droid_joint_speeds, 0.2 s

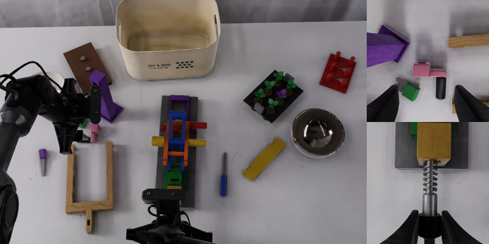R joints 61 108 -67 -26 50 88, 208 14 57, 36 -3 -93, -7 -100 0, 22. L joints -8 118 -90 -16 54 96, 449 210 79, 19 -21 -96, -98 2 -20, 55. Camera -3 -4 968, 45 -1 -89, -3 -100 0

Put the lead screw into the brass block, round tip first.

[-0.07, 0.02, -0.04, 0.00, -0.01, -0.08, 1.00, 0.00, 0.00, 0.00, 0.00, 0.00, 0.00, 0.45]
